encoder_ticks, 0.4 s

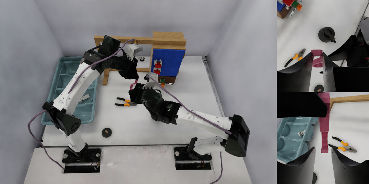R joints 60 74 56 0 30 38, 261 19 262, 85 46 -27, 31 -84 -46, 32. L joints -34 101 117 -60 32 9, 308 6 334, 22 -78 -59, -86 -44 26, 20. Camera -167 10 942, 53 -2 -85, -2 -100 1
2735,2893,2681,2050,2393,2481,32,1665,3197,3376,1364,2408,2149,20

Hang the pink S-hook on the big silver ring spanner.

2730,2900,2683,2060,2386,2469,32,1665,3197,3376,1364,2408,2149,0
